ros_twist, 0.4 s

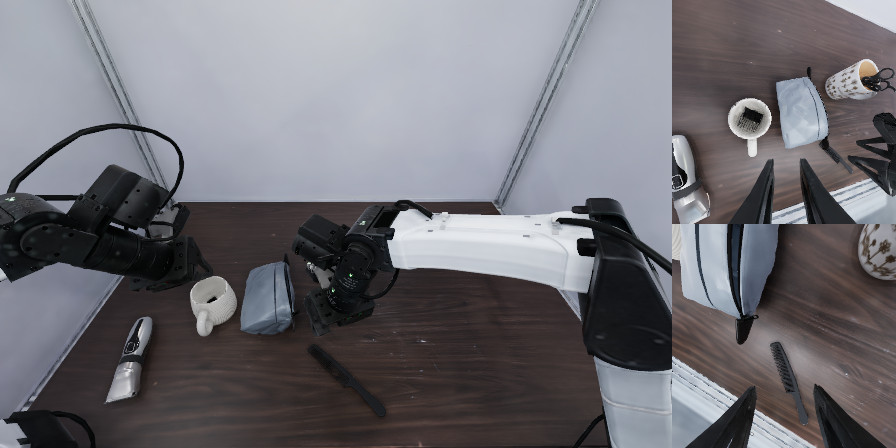R 212 15 94, 5 25 -97, 48 -86 -19, 55. L 255 247 188, 48 -28 -83, 2 -94 33, 23. Camera -87 6 578, 78 0 -63, 0 -100 0

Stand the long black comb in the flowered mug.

right_twist: {linear: {x: -0.037, y: 0.003, z: -0.028}, angular: {x: -0.14, y: -0.20, z: 0.28}}
right_gripper: {position: 0.054}
left_twist: {linear: {x: 0.000, y: 0.000, z: 0.000}, angular: {x: 0.00, y: 0.00, z: 0.00}}
left_gripper: {position: 0.023}
